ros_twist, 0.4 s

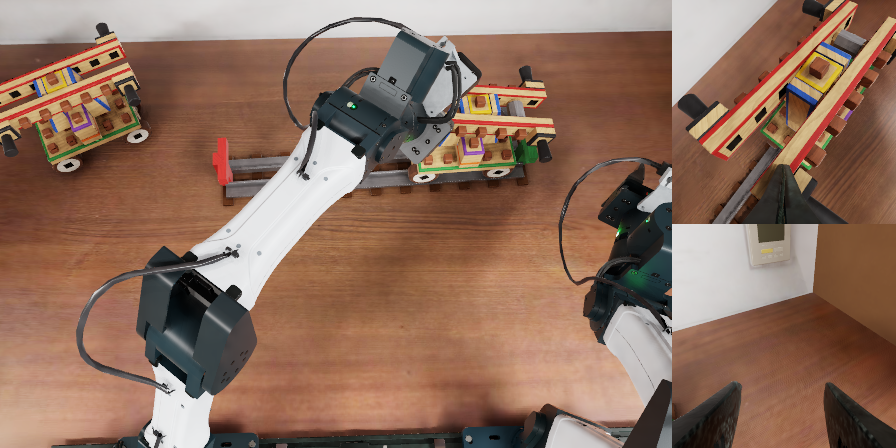R 351 -425 188, 82 -51 -26, -53 -85 -1, 53. L 439 -100 233, 51 -43 -74, -74 -65 -13, 0. Camera 31 29 898, 35 0 -94, -3 -100 -1

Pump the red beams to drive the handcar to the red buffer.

right_twist: {linear: {x: 0.000, y: 0.000, z: 0.000}, angular: {x: 0.00, y: 0.00, z: 0.00}}
right_gripper: {position: 0.053}
left_twist: {linear: {x: -0.009, y: 0.038, z: -0.022}, angular: {x: 0.02, y: 0.01, z: -0.02}}
left_gripper: {position: 0.000}
